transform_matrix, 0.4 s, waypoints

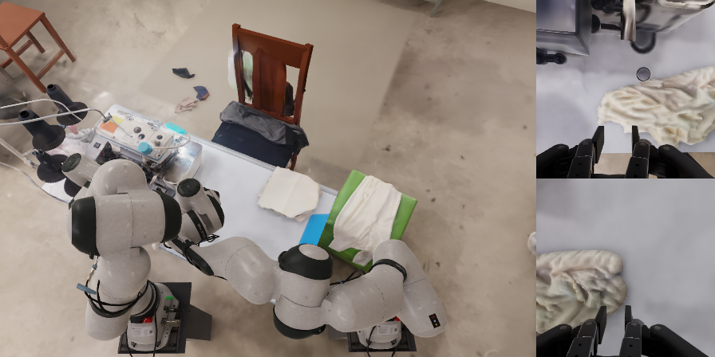R 273 247 76, 0 11 -99, -25 -96 -10, 24. L 348 507 113, 1 -15 -99, -37 -92 13, 35. Camera -145 -40 1288, 46 1 -89, -1 -100 -2
right matrix: 0.968 -0.251 -0.003 0.273 -0.250 -0.962 0.108 0.247 -0.030 -0.104 -0.994 0.076; gripper: 0.024
left matrix: 0.927 -0.374 0.009 0.348 -0.369 -0.918 -0.146 0.507 0.063 0.132 -0.989 0.113; gripper: 0.035

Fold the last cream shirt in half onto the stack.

right matrix: 0.950 -0.308 0.053 0.283 -0.312 -0.943 0.113 0.247 0.015 -0.124 -0.992 0.050; gripper: 0.033
left matrix: 0.920 -0.390 0.033 0.358 -0.381 -0.912 -0.156 0.522 0.090 0.131 -0.987 0.063
